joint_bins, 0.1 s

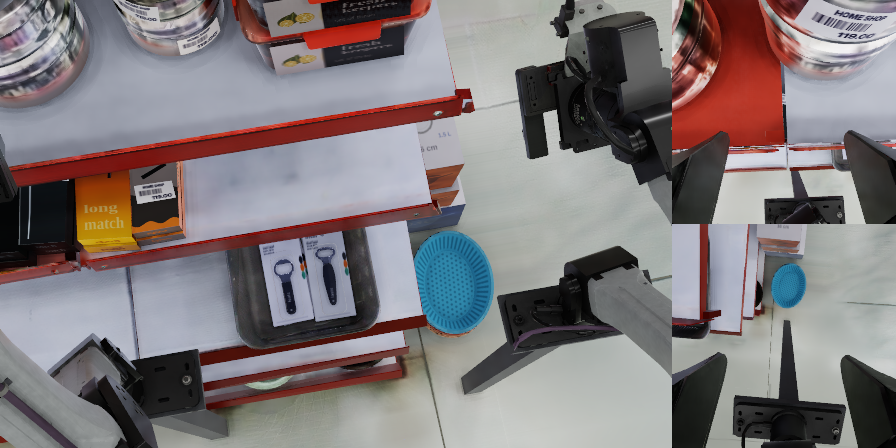R joints 9 51 60 -63 2 3, 198 -285 514, 57 5 -82, 8 -100 0, 87. L joints 32 65 115 -87 28 20, 187 349 733, 85 -1 -53, -3 -100 -2, 87. Camera -152 52 1430, 28 -5 -96, -18 -98 0

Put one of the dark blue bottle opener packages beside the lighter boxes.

138 124 122 130 133 134 243 128 128 128 128 128 128 255
